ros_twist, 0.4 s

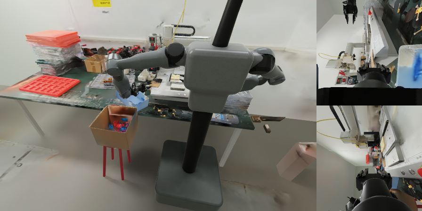R 287 177 280, 42 91 0, 0 0 -100, 36. L 353 443 147, 80 -59 -13, -10 8 -99, 33. Camera -810 156 828, 78 15 -61, 19 -98 0

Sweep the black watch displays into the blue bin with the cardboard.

right_twist: {linear: {x: 0.000, y: 0.000, z: 0.000}, angular: {x: 0.00, y: 0.00, z: 0.00}}
right_gripper: {position: 0.036}
left_twist: {linear: {x: 0.000, y: 0.001, z: 0.000}, angular: {x: 0.01, y: 0.00, z: 0.01}}
left_gripper: {position: 0.000}
